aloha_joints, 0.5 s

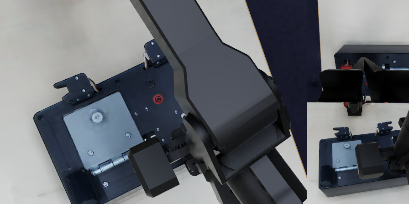R joints 18 109 92 -72 0 8, 342 113 112, 0 0 -100, 17 -98 0, 0. Camera 405 27 764, -21 6 -98, 28 96 0
[0.319, 1.911, 1.603, -1.259, 0.002, 0.146, 0.00]

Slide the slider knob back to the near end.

[0.325, 1.885, 1.506, -1.189, 0.002, 0.152, 0.00]
